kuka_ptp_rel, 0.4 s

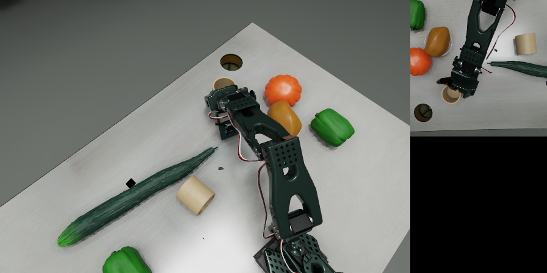R joints 20 55 -32 28 -87, 340 -129 28, 60 -21 -77, 34 94 1, 80. Camera 74 139 553, 34 -30 -89, -64 -77 2

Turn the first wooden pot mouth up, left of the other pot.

PTP_REL {A1 -3.84, A2 -26.38, A3 18.46, A4 7.51, A5 -1.46}
GRIP(81.0)
